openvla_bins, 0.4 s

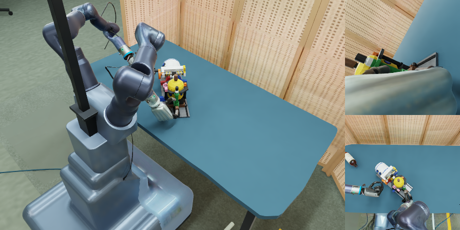R 13 -46 1382, 71 -37 59, 24 93 29, 47, tips -12 87 126, -27 125 149, -30 77 98, -43 78 81, -58 81 72. L -91 -231 1450, 91 4 40, 8 96 -27, 13, tips -4 93 111, 15 107 144, 17 78 90, 32 83 76, 51 85 69. Camera 994, 1 -72 -69

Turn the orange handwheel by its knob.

128 128 128 128 128 128 134 128 128 128 128 128 128 128 128 128 128 128 128 128 128 128 128 131 122 128 128 128 0 128 128 128 128 128 128 128 128 128 128 128 128 128 128 128
